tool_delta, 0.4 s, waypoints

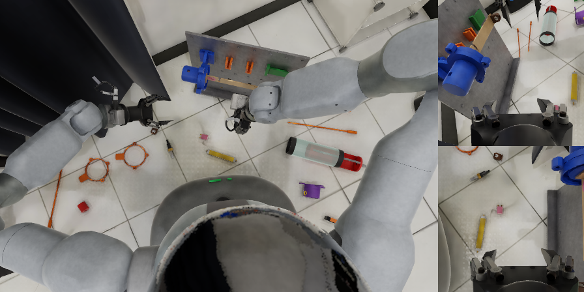R 66 965 280, -19 97 15, 16 -12 98, 77. L -173 975 312, 74 62 28, 2 39 -92, 71. Camera 1268, 0 98 18, 100 0 0

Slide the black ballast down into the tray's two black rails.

R393401549496496485501 L500500500500500500499
